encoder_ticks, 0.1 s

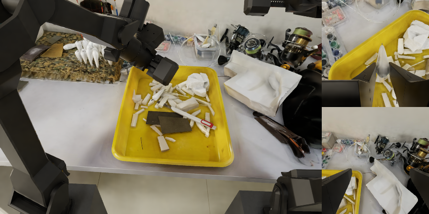R joints 1 70 75 -44 0 1, 352 -221 282, 77 2 -63, 2 -100 -1, 86. L joints -22 95 58 -12 11 14, 386 40 88, 52 -41 -75, -64 -77 -2, 16. Camera -157 21 498, 69 0 -73, 3 -100 2
2061,2839,2897,1544,2046,2055,86,1797,3132,2709,1907,2171,2212,16

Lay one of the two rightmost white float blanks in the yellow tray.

2061,2839,2897,1544,2046,2055,86,1792,3124,2683,1940,2184,2186,14
